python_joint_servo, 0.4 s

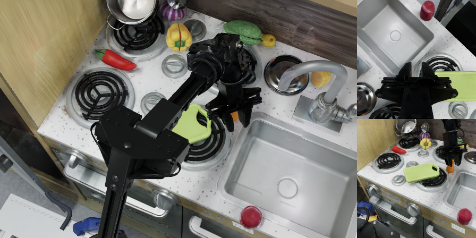R joints -4 30 -4 -19 82 -44, 348 -68 82, -31 -33 -89, -73 68 0, 19. Camera -5 -132 850, 37 19 -91, 45 -89 0
arm.servo_j([-0.061, 0.525, -0.065, -0.325, 1.431, -0.769])
arm.gripper.move(0.019)

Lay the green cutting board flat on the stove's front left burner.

arm.servo_j([-0.035, 0.548, -0.055, -0.322, 1.397, -0.724])
arm.gripper.move(0.018)
